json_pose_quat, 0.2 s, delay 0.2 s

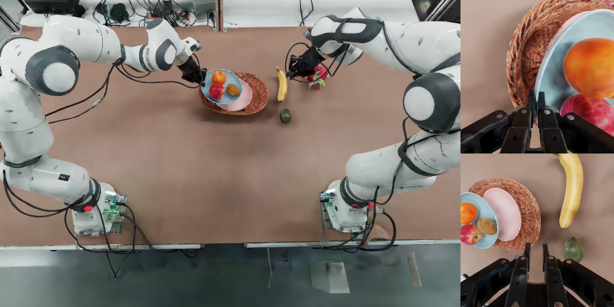R 482 -304 217, 1 47 -88, -14 -87 -47, 16. L 513 87 123, -5 -39 -92, -10 -91 40, 4. Camera -233 -20 1101, 37 -2 -93, -2 -100 1
{"right": {"position": [0.482, -0.304, 0.217], "rotation": [0.245, -0.967, 0.068, 0.010], "gripper": 0.016}, "left": {"position": [0.513, 0.087, 0.123], "rotation": [0.202, 0.978, -0.056, -0.012], "gripper": 0.004}}

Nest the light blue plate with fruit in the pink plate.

{"left": {"position": [0.523, 0.076, 0.122], "rotation": [0.194, 0.979, -0.059, -0.009], "gripper": 0.000}}
